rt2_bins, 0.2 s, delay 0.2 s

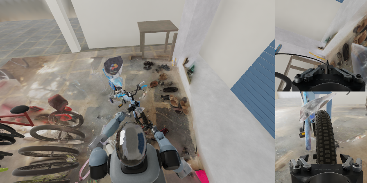R 528 -153 349, 84 38 -39, 39 -92 -5, 80. L 677 -78 547, 67 -73 -17, -35 -10 -93, 8. Camera -130 -27 1670, 67 -4 -74, -9 -100 -3

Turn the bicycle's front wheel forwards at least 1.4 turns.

0 137 132 135 128 126 128 99 128 128 127 128 128 128 255
